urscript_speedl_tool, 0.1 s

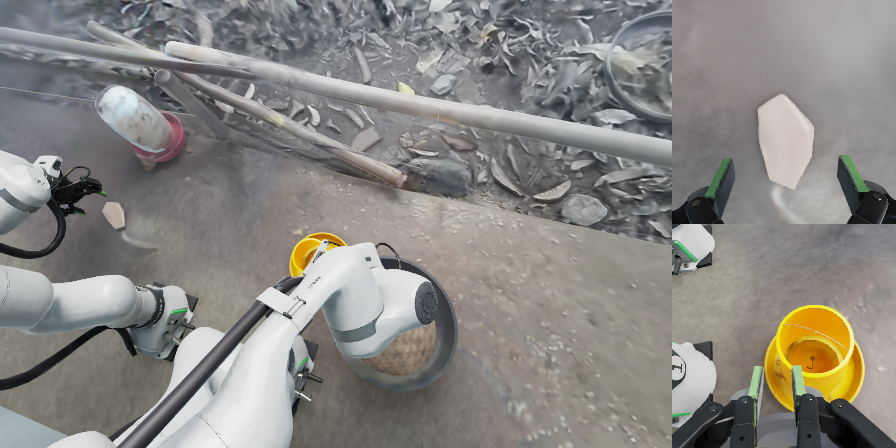R -172 809 93, -67 71 22, 45 15 88, 30. L -986 953 368, 0 100 0, 75 0 66, 91. Camera 1031, -15 95 26, 99 16 0

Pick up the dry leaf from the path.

speedl(in_tool([0.000, 0.000, 0.000, 0.00, 0.00, 0.00]), a=5) # right
rq_move(170) # right
speedl(in_tool([-0.004, 0.003, 0.065, 0.00, 0.00, 0.00]), a=5) # left
rq_move(0) # left
